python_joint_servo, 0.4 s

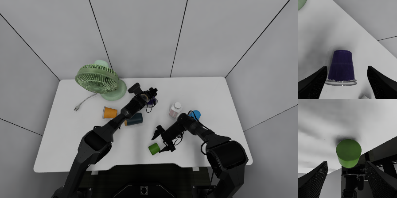R joints 18 114 -60 46 60 48, 243 -80 63, -32 56 -76, -87 -49 1, 68. L joints -37 140 -120 20 37 -81, 530 -30 89, 60 -21 -77, 38 -77 51, 76. Camera 79 -19 885, 47 -2 -88, -1 -100 2
right.servo_j([0.313, 1.997, -1.043, 0.807, 1.055, 0.843])
right.gripper.move(0.068)
left.servo_j([-0.652, 2.446, -2.088, 0.345, 0.641, -1.417])
left.gripper.move(0.076)

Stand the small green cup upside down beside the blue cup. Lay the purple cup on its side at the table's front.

right.servo_j([0.310, 2.001, -1.056, 0.803, 1.090, 0.848])
left.servo_j([-0.645, 2.447, -2.097, 0.351, 0.639, -1.409])
left.gripper.move(0.077)
